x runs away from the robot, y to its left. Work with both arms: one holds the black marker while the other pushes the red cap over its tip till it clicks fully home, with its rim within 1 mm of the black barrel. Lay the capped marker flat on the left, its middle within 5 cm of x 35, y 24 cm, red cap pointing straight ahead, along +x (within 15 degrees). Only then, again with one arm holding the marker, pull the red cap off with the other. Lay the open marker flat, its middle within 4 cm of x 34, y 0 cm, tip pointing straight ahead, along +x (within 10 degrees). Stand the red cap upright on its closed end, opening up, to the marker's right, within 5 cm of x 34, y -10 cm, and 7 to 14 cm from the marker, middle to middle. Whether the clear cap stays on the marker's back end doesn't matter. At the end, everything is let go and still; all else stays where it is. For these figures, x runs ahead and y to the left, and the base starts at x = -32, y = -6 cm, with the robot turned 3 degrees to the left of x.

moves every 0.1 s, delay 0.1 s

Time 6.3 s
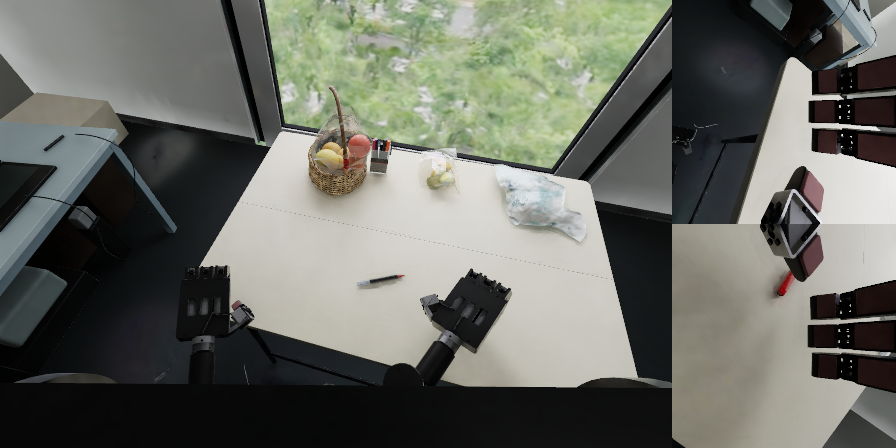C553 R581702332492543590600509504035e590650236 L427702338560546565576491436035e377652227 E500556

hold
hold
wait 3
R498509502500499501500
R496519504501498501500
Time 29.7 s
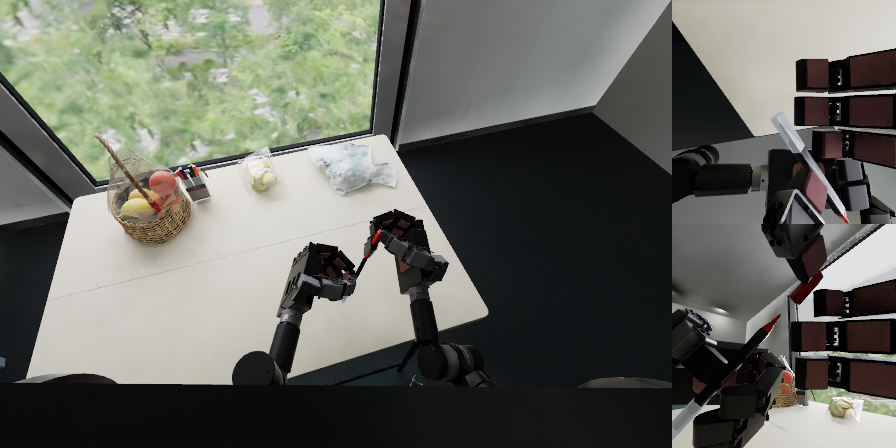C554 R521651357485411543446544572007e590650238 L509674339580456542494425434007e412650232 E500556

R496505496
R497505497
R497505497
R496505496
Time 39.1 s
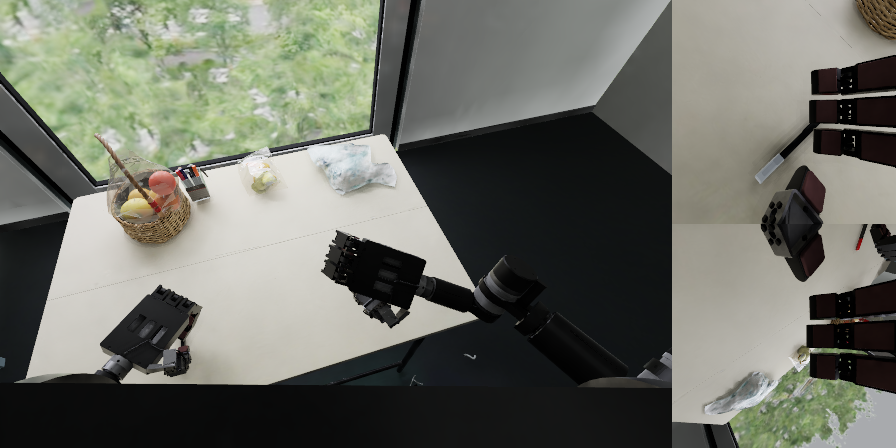C554 R503669338421559481453463580033e629646267 L403702311573568505535469411032e327625213 E500556

R492506493521496490500 L499497500495521497500
R493506494521496490500 L498497500496521496500
R493506494520496491500 L498497500496521495500
R493507494521496491500e494502498 L498497500497520494500
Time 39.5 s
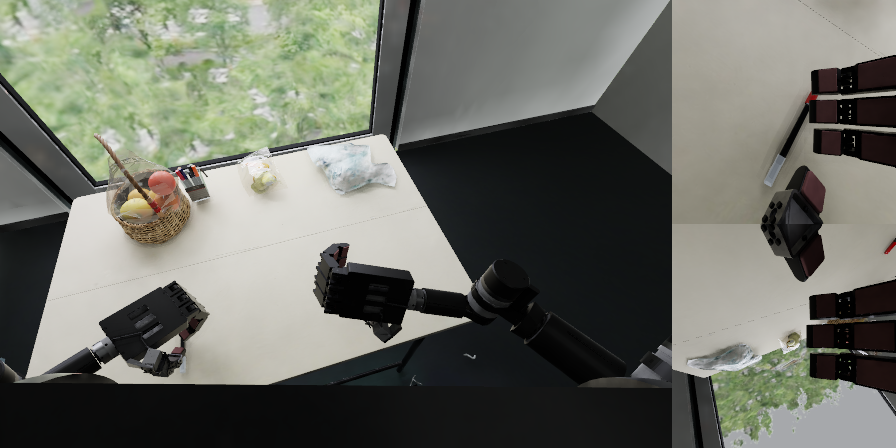C554 R500672336432574499442447562033e628646269 L404701309574562474500460408032e319620221 E500556

R493507493521495491500e493503496 L499497501498520493500
R493507493521495492500 L499498500501519491500
R493507494521495492500 L499498501504518489500
R493508494521494493500 L498499501509514490500
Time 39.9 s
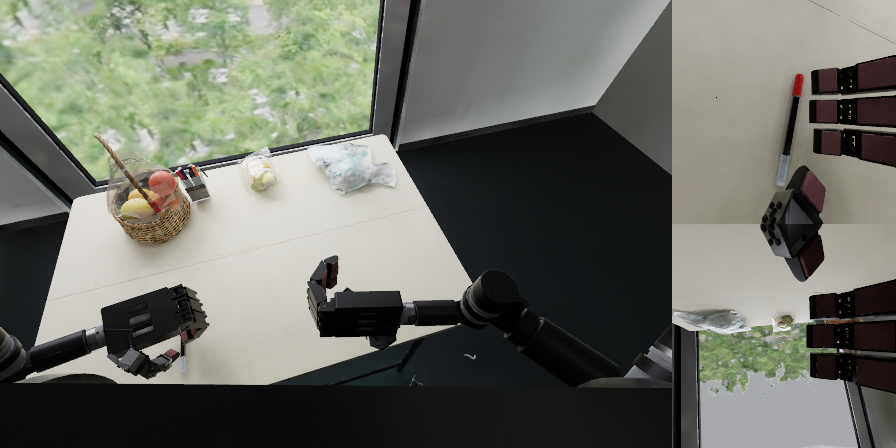C554 R497675334442579518431440541033e626647268 L403701308570554453470463412032e322623226 E500556

R493508494521494493500e490504494 L498499502515510490500
R494509494520494492500e489505492 L500500499513513493500
R493507495521494493500 L500502498512517497500
R493508495521493494500 L499503499510519498500
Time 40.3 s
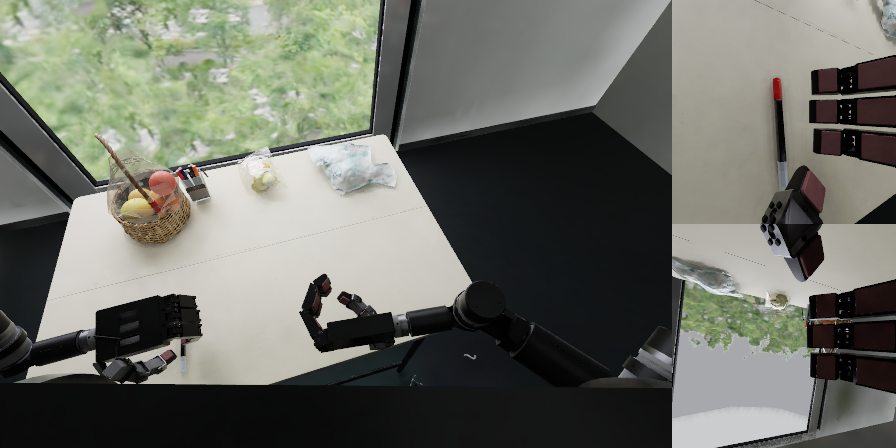C554 R495678331448576540421440513033e623647267 L403700307566555448447485417032e327630234 E500556

R494509494521492493500 L499503499507520499500
R495509495521493493500e488504493 L500503500506521500500
R494508496521493494500e485505489 L500503499504522501500
R494508496517493495500 L499502499503520501500
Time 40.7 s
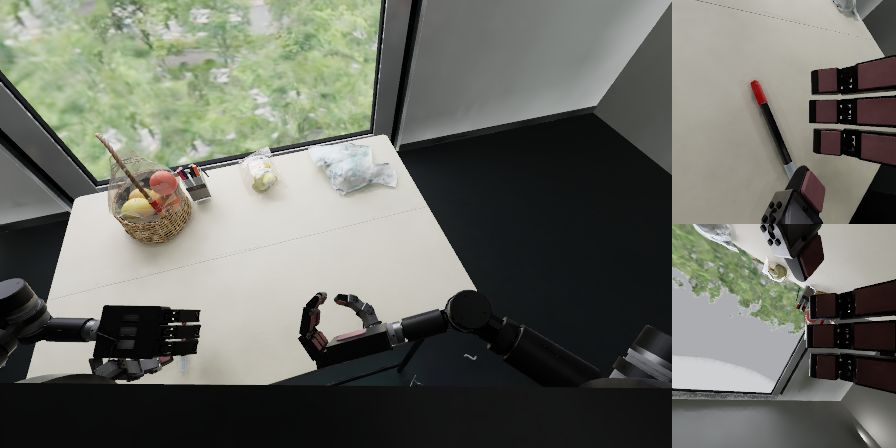C554 R492682329450563560415451480033e619648267 L403702305544561434420494441032e334633253 E500556

R495507496515493495500 L499502500503518501500
R497505498512495496500e490503494 L500501500502514501500
R498504499509497497500e488504489 L500500500501510500500
R498502499504499499500 L500501500500504500500
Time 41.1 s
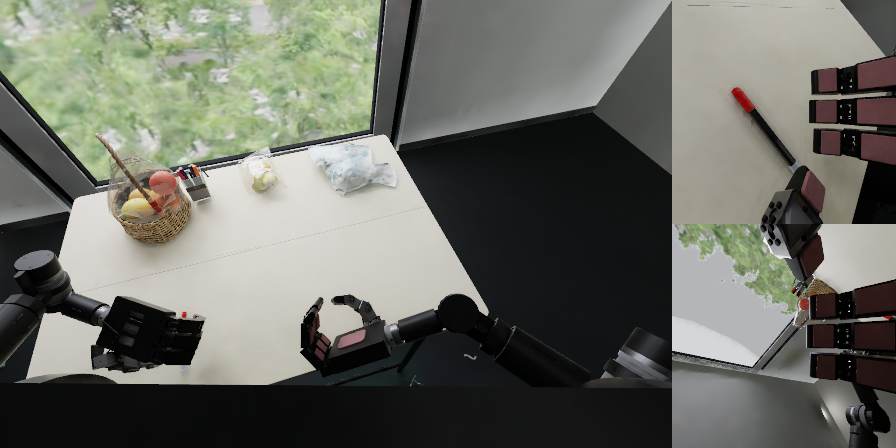C554 R490685328449554567414461466033e616648267 L402703305529563428409495458032e338634265 E500556

hold
hold
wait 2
L500510500500501500500
L500519499
